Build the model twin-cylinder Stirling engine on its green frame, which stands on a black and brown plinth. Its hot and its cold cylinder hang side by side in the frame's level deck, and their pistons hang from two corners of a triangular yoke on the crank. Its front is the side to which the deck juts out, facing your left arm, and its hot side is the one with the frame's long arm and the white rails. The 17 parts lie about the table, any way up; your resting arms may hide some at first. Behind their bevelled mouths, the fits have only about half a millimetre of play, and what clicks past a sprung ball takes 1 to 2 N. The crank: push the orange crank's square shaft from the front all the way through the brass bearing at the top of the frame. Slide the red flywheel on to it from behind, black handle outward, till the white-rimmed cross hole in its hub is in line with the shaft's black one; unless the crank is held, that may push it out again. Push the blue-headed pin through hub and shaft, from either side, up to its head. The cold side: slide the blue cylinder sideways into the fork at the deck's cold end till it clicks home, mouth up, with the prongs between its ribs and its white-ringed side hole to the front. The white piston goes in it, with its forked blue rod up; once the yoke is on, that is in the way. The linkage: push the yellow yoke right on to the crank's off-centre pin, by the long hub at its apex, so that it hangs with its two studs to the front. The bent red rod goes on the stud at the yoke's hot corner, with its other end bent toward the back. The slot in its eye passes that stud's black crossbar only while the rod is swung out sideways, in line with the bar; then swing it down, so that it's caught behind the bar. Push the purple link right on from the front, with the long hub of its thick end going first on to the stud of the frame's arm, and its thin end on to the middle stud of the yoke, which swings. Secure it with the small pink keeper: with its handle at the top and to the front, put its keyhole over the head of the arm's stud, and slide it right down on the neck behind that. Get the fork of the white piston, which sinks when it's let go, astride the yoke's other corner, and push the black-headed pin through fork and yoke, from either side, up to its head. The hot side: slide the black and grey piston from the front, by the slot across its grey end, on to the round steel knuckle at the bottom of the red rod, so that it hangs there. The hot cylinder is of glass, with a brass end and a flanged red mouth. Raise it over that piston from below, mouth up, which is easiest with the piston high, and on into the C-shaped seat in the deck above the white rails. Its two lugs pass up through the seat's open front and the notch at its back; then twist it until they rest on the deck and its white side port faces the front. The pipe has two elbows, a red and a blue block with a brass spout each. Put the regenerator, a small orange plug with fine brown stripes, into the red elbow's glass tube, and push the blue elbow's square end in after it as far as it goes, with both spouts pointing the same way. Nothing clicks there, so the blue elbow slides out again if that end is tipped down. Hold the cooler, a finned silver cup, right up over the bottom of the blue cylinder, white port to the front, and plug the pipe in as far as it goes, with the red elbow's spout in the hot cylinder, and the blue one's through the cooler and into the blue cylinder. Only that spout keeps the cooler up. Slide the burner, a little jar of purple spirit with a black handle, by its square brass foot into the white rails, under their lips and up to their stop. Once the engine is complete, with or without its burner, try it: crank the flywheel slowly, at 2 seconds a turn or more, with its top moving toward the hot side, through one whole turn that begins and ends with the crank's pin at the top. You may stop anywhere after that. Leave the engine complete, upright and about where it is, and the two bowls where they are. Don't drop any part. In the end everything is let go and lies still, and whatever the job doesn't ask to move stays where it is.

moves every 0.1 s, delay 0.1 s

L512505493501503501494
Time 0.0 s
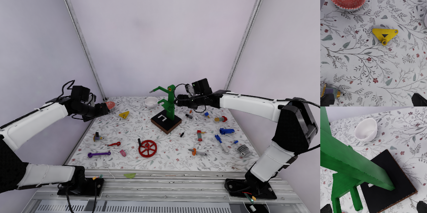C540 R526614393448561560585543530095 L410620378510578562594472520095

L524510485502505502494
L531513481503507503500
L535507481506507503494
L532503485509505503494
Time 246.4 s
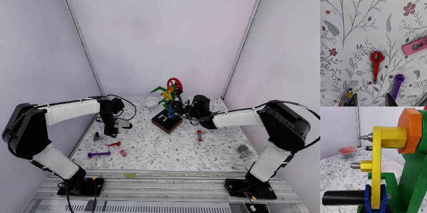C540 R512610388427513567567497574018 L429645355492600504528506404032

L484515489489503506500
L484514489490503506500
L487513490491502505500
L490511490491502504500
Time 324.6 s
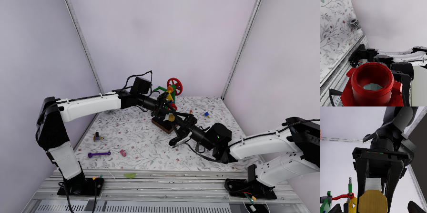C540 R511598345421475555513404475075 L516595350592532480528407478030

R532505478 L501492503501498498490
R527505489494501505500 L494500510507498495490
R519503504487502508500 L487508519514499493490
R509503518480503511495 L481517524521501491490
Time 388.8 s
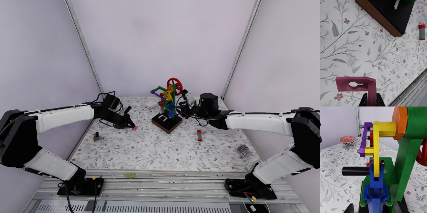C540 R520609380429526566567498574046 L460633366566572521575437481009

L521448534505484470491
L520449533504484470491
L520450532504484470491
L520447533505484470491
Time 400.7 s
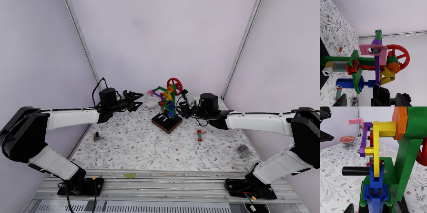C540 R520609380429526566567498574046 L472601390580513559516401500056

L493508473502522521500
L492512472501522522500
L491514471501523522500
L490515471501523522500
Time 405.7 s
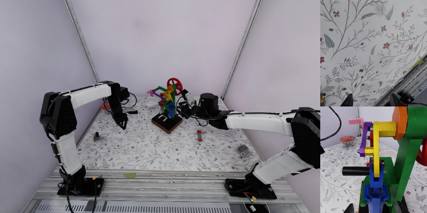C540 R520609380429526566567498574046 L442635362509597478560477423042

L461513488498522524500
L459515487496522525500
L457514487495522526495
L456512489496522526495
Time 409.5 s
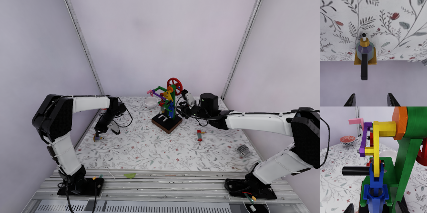C540 R520609380429526566567498574046 L401644361438578493507497400036

L495520515505504487500
L499518515505504489500
L500516513504503490500
L502511511504502492500
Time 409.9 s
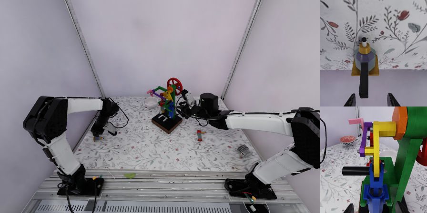C540 R520609380429526566567498574046 L396649362444583494506497400036

L502509511504502494500
L502508509504502495500
L501509508504501496500
L500510507503501496500
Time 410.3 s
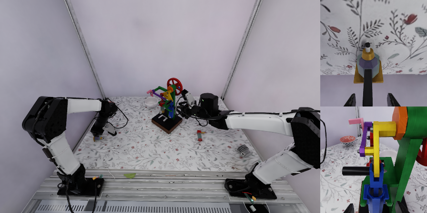C540 R520609380429526566567498574046 L395652363446584495505498400036

L500510507504501496500
L501508507503501496500
L502506507503501496500
L503503508503501496500
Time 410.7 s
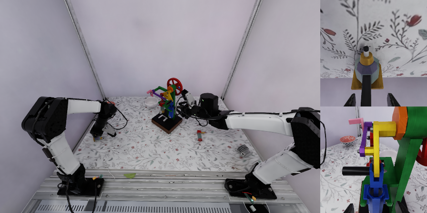C540 R520609380429526566567498574046 L394654362447584495505498400036

L504503508503500496500
L504503507503500497500
L504503507503500497500
L503502506503500497500
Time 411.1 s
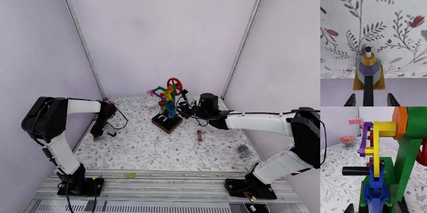C540 R520609380429526566567498574046 L394654363447585496505499400036

L503502504502500498500
L501501502
hold
hold
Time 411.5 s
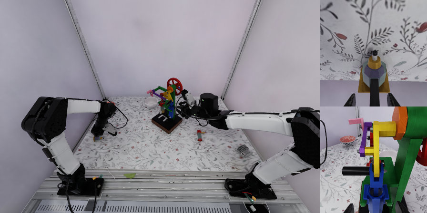C540 R520609380429526566567498574046 L394655365449586498505501400036

L500500499500500500464
L500500499500500500464
L500500499500500500481
L500499499500500500490
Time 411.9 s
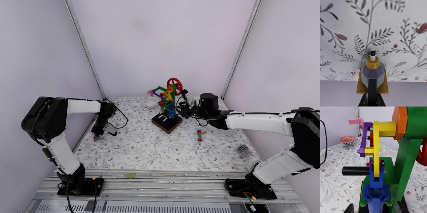C540 R520609380429526566567498574046 L395655365449586498505501400010

L500499499500500500490
L500499500500500500490
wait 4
L500491499
L501482498
L510479498502499494490
L518478499505497488490
L529481503508494482490
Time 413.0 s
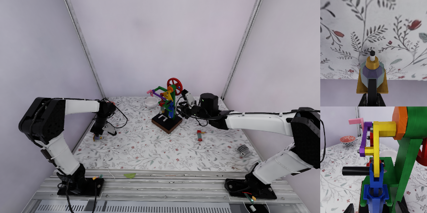C540 R520609380429526566567498574046 L395653363452588498505501400010

L535485506510493478490
L541487510511491476490
L544488513511491474490
L548486519513491473490
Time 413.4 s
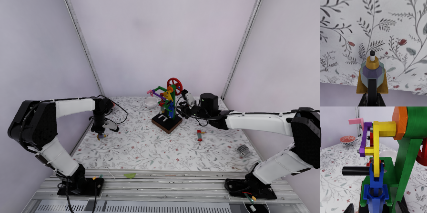C540 R520609380429526566567498574046 L403649363469595502512506401010

L552485525514491473490
L555483530515491472490
L557482533516490471490
L558481535516490471490
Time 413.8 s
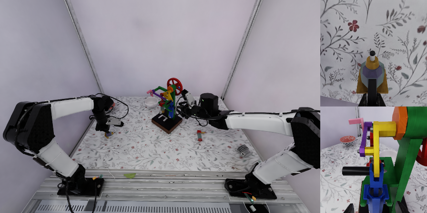C540 R520609380429526566567498574046 L414648366490599508522510403010

L559479536516490471490
L548480531514493477490
L549480532514493476490
L550479533514493475490
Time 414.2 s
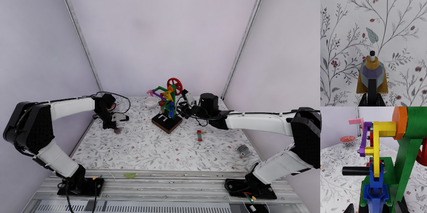C540 R520609380429526566567498574046 L425646371509598517533514406010

L544480529513494478490
L549481529513494476490
L552482529514493475490
L545484524512495478490
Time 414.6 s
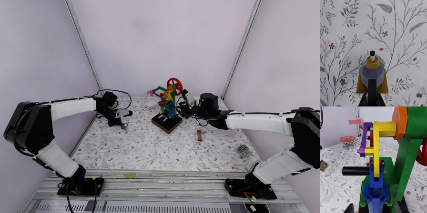C540 R520609380429526566567498574046 L435644377522594527541516410010

L550484525512495476490
L553482527514494474490
L546483524512495477490
L551484524513495475490
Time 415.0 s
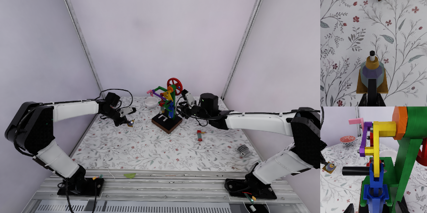C540 R520609380429526566567498574046 L444643381535587535549516414010

L554482526514494473490
L561484525516493470490
L565486523516493468490
L565486522516492467490
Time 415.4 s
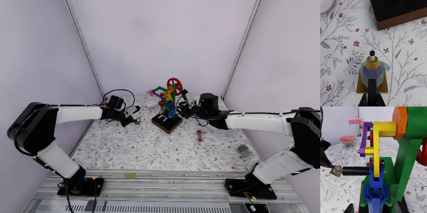C540 R520609380429526566567498574046 L455644384546576545557514419010

L563484521517492466490
L560481518518491467490
L556478516519491467490
L545475514517492472490
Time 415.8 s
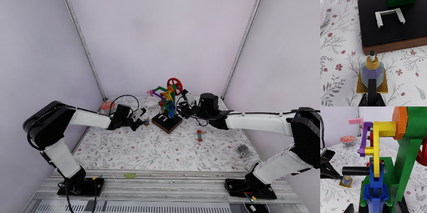C540 R520609380429526566567498574046 L470649384558562553564506423010

L535471515516493475490
L527468514515494479490
L524470512514495481490
L522475508512496484490
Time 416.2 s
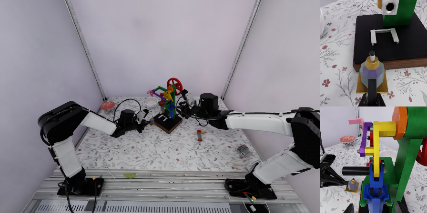C540 R520609380429526566567498574046 L477649385562549561569503428010

L521480505510497485490
L519482504509497486490
L519482503509497486490
L519482502509497486490
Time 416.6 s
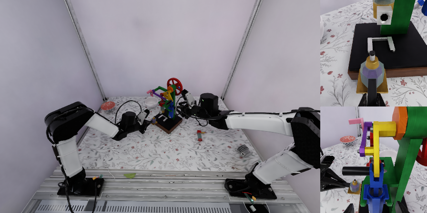C540 R520609380429526566567498574046 L481649385564543564571501429010

L519482502509498486490
L519482502509498486490
L518482502509498487490
L516485502509498487490
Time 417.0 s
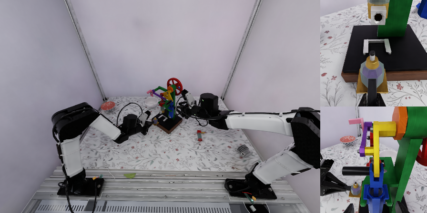C540 R520609380429526566567498574046 L483650384564539566572499430010

L515488502508498488490
L513488503508499489490
L511490503507499491490
L511492503506499492490
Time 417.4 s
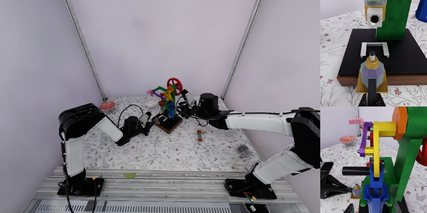C540 R520609380429526566567498574046 L485651384565534568573498431010

L510495503505500493490
L510497503504500493490
L510497502504500494490
L509496501503500494490
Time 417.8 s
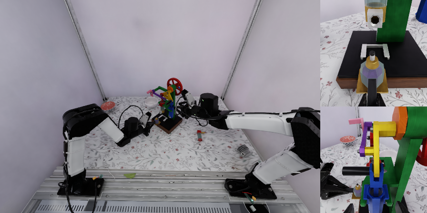C540 R520609380429526566567498574046 L486651385565531569573498432010

L509496501503500495490
L508496501502500495490
L508496501502500495490
L508496501502500496490
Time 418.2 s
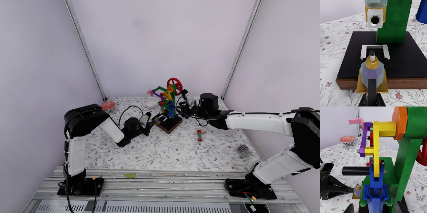C540 R520609380429526566567498574046 L486651385566530569573498432010

L508495501502500496490
L507495501502500497490
L505495501
L504494501
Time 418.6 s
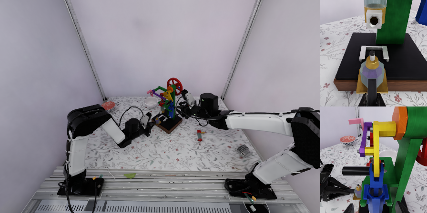C540 R520609380429526566567498574046 L487651385565528570574497432010

L502495501
L502495501
L501495501
L501495501
L501495501
L501495501
L501495501
L501496501
L500496501
L500496501
L500497500
L500497500
L500497500
L500497500
L500497500
L500497500
L500497500
L500498500
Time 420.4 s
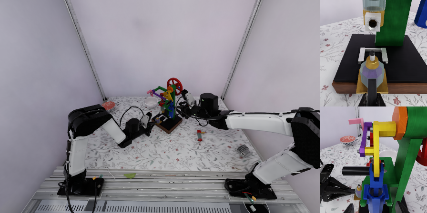C540 R520609380429526566567498574046 L488651386566527570574497432010

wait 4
L500501502
L501502504499500501490
L502503505
L504504506
L504507506498501503490
L504511505497501504490
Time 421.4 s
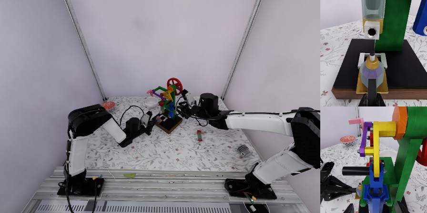C540 R520609380429526566567498574046 L489649387566524571573497432010

L502514503497501504490
L501516501496500504490
L499518500496500505490
L499518500496500505490
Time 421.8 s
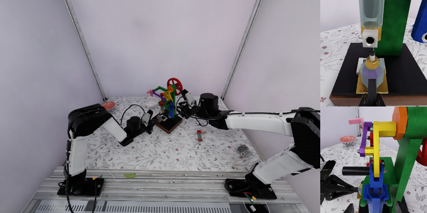C540 R520609380429526566567498574046 L490647387567523570573497431010

L498518501496500505490
L498517501497500504490
L498515501497500504490
L499513499498500503490
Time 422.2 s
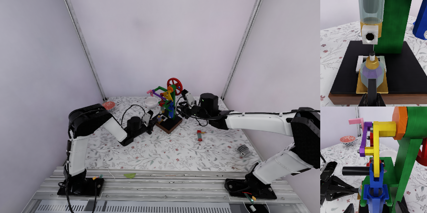C540 R520609380429526566567498574046 L490649388567526570573497432010

L499507500
hold
hold
L500501501
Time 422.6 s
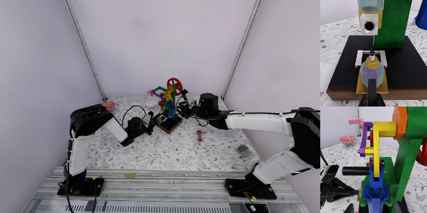C540 R520609380429526566567498574046 L490651387567528569573497431010

L502500502
L503500504
L503500504
L502500504
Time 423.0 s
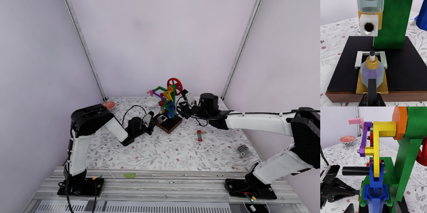C540 R520609380429526566567498574046 L491651388567528569573497431010

L502500504
L501500503
L500500503
hold
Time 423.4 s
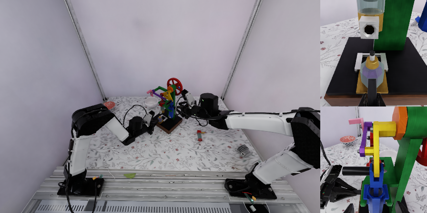C540 R520609380429526566567498574046 L492651389566528569573497431010

hold
L502499504
L505498506501500499490
L507498509
L509498509
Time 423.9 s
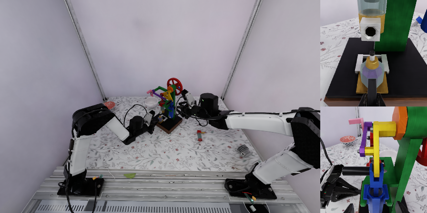C540 R520609380429526566567498574046 L492651390566528570573497432010

L508498509
L509498509
L507499508
L507499507
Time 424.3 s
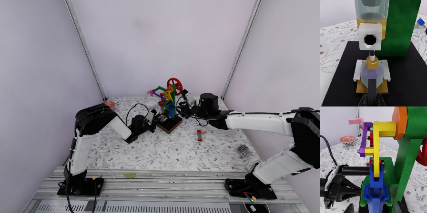C540 R520609380429526566567498574046 L495651393566527570573498432010

L506499507
L506499507
L504499505
L503499503
